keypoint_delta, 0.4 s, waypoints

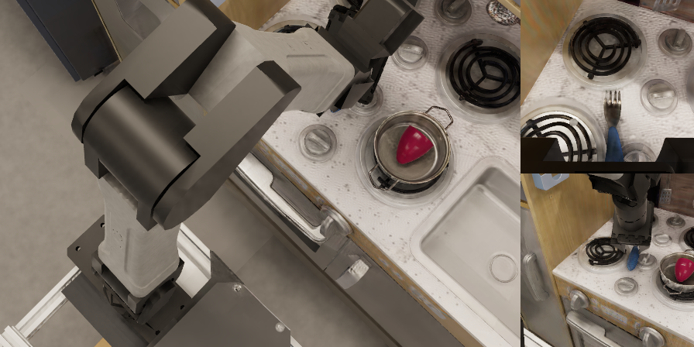R 113 792 337, 21 81 54, 92 2 -38, 33. Camera 824, 0 97 25, 100 0 0

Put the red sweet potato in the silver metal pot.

R505505502498497505507497501
